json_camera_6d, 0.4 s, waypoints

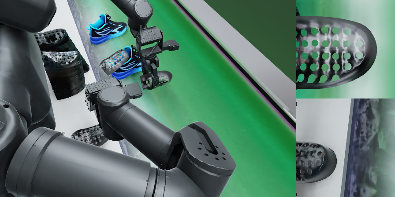R -177 88 776, -25 41 88, 41 86 -29, 108. L 10 -77 962, 2 64 77, 42 70 -59, 87. Camera 793, 0 -59 -81
{"right": {"position": [-0.177, 0.088, 0.776], "rotation": [0.876, -0.288, 0.387, 0.413, 0.863, -0.291], "gripper": 0.108}, "left": {"position": [0.010, -0.077, 0.962], "rotation": [0.909, -0.335, 0.249, 0.416, 0.695, -0.586], "gripper": 0.087}}

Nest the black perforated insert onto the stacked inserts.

{"right": {"position": [-0.099, 0.054, 0.728], "rotation": [0.847, -0.410, 0.339, 0.404, 0.910, 0.094], "gripper": 0.108}, "left": {"position": [-0.007, -0.105, 0.892], "rotation": [0.910, -0.380, 0.165, 0.318, 0.382, -0.868], "gripper": 0.060}}
